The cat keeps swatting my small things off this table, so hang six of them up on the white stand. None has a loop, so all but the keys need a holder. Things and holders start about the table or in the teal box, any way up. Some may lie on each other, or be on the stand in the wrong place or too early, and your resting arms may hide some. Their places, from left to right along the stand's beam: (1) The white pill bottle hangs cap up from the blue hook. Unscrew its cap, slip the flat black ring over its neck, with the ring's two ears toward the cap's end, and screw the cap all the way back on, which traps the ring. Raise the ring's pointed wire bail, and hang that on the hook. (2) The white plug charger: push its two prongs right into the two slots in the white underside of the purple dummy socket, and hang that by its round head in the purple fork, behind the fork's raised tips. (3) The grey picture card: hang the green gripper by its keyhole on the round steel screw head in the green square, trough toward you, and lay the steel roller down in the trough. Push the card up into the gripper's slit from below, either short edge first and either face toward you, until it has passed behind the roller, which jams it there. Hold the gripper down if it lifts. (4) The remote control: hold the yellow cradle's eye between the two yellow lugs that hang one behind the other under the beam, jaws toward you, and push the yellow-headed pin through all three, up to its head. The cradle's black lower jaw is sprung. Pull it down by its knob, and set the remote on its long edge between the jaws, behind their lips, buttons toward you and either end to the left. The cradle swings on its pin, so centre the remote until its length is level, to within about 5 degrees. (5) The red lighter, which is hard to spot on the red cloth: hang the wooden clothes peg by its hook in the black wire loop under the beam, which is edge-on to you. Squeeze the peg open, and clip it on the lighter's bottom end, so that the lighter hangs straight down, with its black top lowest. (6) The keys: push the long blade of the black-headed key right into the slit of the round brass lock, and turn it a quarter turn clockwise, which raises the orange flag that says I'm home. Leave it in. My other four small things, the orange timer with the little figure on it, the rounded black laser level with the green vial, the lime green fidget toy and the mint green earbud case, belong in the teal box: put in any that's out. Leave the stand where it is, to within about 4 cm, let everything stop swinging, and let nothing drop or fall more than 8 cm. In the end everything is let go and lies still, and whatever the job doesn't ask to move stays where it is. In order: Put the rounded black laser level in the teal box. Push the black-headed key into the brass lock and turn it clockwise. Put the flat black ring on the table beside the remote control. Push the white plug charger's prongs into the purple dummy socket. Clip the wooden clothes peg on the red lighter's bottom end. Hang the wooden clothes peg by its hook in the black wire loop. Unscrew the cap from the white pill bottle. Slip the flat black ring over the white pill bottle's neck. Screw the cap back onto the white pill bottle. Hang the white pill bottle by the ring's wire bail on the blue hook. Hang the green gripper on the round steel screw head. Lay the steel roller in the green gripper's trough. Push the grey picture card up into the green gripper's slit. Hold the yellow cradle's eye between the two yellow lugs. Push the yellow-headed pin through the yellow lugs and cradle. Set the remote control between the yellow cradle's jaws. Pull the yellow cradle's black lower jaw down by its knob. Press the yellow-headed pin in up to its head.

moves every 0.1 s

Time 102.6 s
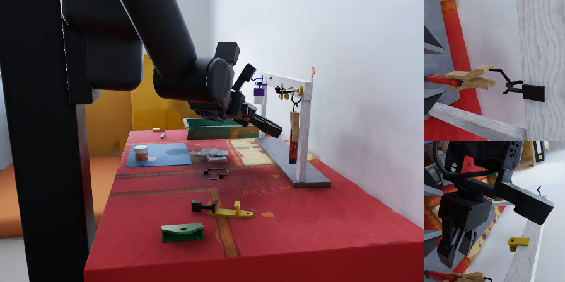C514 R517539477534539586592505462041e465457384 L546552490586546479479495402041e464519581

R499501509498490497500 L487489523503506503500
R498500510498488497500 L488491529504507505500
R498501511498488497500 L489490533505508505500
R501500506499494497500 L495491520503505502500
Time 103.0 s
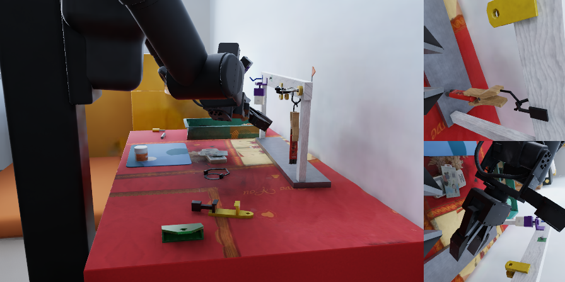C514 R514540481521540589597502477041e466460385 L540550501580554474470499405041e464515595

R500500506499494498500 L494492520503505503500
R496502509498490498500 L488494526504508506500
R497501511498488497500 L490490534505508505500
R500500506499493497500 L495492520503505502500e496491518
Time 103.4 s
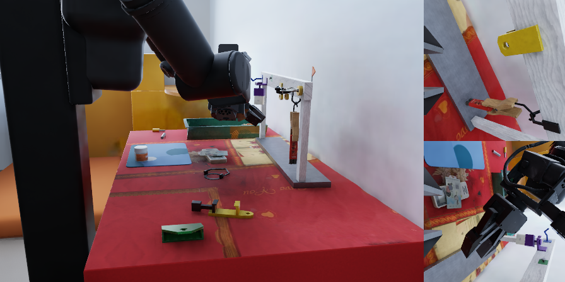C514 R512541485509542590600499490041e466464385 L536548512573561470461502408041e464509607

R500500506499494497506 L495492519503505503500e495491517
R495503508498490498506 L487494526504507506500
R495502511498488497500 L490491534506507505500
R500500507499493497500 L495493520503505502500
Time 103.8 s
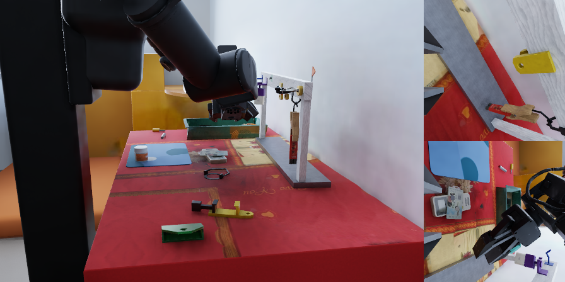C514 R509542488498544590600497504047e466468386 L531547522565569468452504412041e462502616

R499500506500494498500 L495492519503505502500
R495503508498490498500 L488493527505507505500
R495503510498489497500 L490491534506508505500
R500500507499494497500 L495493520503505503500
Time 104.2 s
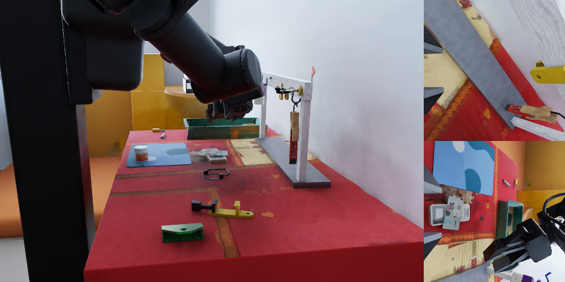C514 R506543491487546588598495517047e467473388 L527545532557575467444506417041e460494624

R498501506499493498500 L495493520503505503500
R493503508498489498500 L488494526504507505500
R494503511499489497500 L490491534506507505500e490479518
R498501507499494498500 L494493520504505503500e493489509
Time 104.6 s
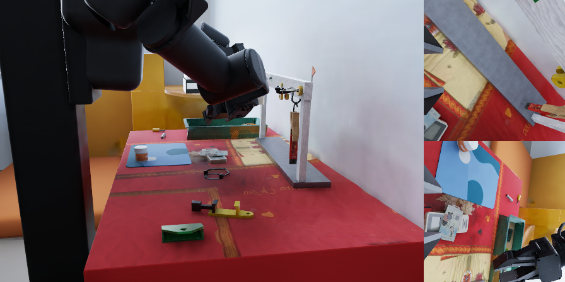C514 R502544494476548584595493531047e468478390 L523544543548581467436506423041e458487630

R494503509498491497500 L501495506
R487506512497484496500
R485505517498482497507
R486506516498482497507
